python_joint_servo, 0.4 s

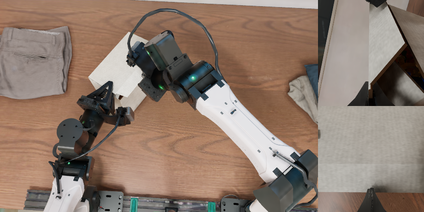R joints 43 106 100 -49 -9 -11, 336 95 241, 32 49 -81, 83 -55 0, 0. L joints -3 49 13 31 15 74, 310 192 227, 95 -30 -9, -17 -25 -95, 3. Camera 48 39 921, 29 2 -96, 6 -100 0
right.servo_j([0.757, 1.852, 1.746, -0.848, -0.155, -0.194])
right.gripper.move(0.000)
left.servo_j([-0.057, 0.854, 0.221, 0.538, 0.266, 1.288])
left.gripper.move(0.003)

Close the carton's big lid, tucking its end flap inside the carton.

right.servo_j([0.757, 1.856, 1.721, -0.814, -0.154, -0.195])
left.gripper.move(0.000)
